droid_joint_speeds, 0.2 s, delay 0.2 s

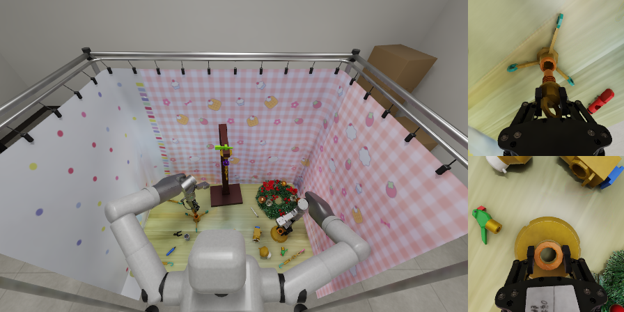R joints 103 66 -132 -83 30 -28 70, 336 -322 50, -25 43 -87, 87 49 0, 37. L joints -123 32 135 -92 -128 65 8, 427 203 140, 0 0 -100, -60 -80 0, 22. Camera -113 -31 1173, 69 0 -72, 0 -100 1

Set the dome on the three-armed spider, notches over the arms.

[0.18, 0.10, 0.05, -0.11, 0.06, 0.11, 0.23, 0.67, 0.00, 0.00, 0.00, 0.00, 0.00, 0.00, 0.00, 0.85]
